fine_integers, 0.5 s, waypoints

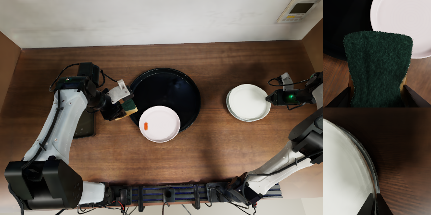R 385 -479 51, 34 29 -90, 8 -96 -28, 3. L 314 181 154, 7 -40 -92, -85 -50 15, 49. Camera 70 27 794, 36 -1 -93, -3 -100 0
38498,-47897,5116,-28002,-423,-5036,328,31407,18059,15367,24508,-13507,3733,4915

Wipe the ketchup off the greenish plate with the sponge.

38315,-46872,3322,-27380,123,-4953,0,31427,18049,15385,24501,-13483,3696,4298
